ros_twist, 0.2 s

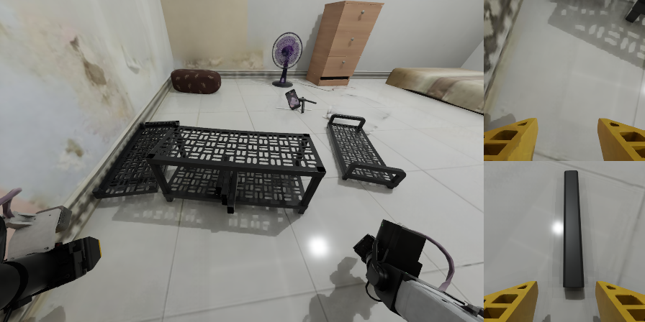R 211 -415 59, 39 -63 -67, -85 -52 -1, 45. L 189 330 177, 53 21 -82, 36 -93 0, 46. Camera 59 -2 547, 76 -5 -65, -4 -100 3

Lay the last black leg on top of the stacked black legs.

right_twist: {linear: {x: 0.000, y: 0.000, z: 0.002}, angular: {x: 0.00, y: 0.00, z: -0.02}}
right_gripper: {position: 0.046}
left_twist: {linear: {x: 0.000, y: 0.000, z: 0.000}, angular: {x: 0.00, y: 0.00, z: 0.00}}
left_gripper: {position: 0.046}
